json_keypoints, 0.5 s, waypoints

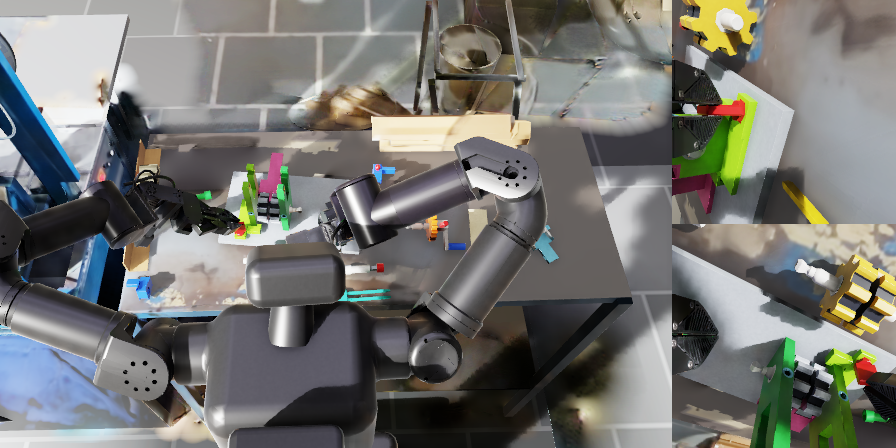R 387 -53 117, 53 23 -82, 75 32 58, 0. L 419 169 69, 19 -69 -70, 96 27 0, 10. Camera -323 -65 1276, 52 -1 -85, -2 -100 0
{"right": {"points": [323.2, -80.9, 214.6, 379.2, -56.1, 110.9, 394.2, -49.7, 122.5]}, "left": {"points": [395.6, 251.5, 152.8, 432.9, 172.9, 68.8, 404.3, 164.8, 68.9]}}

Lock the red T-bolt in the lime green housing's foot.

{"right": {"points": [323.3, -80.7, 214.8, 379.3, -55.9, 111.1, 394.3, -49.5, 122.6]}, "left": {"points": [425.6, 256.0, 151.5, 434.6, 170.4, 67.2, 414.6, 170.6, 67.3]}}
